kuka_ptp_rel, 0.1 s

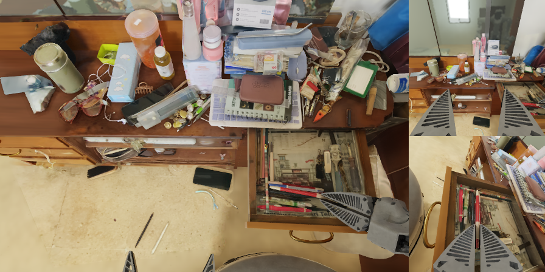R joints -60 3 8 -107 -56 13 73, 486 -81 43, 45 54 -71, 88 -12 46, 8. L joints 128 -4 -8 -164 -6 17 -5, 338 266 269, 93 2 -37, 2 -100 1, 119. Camera 370 192 717, 38 7 -92, 5 -100 -5

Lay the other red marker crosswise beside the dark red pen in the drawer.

R: PTP_REL {A1 0.01, A2 0.18, A3 0.00, A4 -0.13, A5 -0.39, A6 -0.02, A7 0.17}
R: GRIP(0.0)
L: GRIP(119.2)
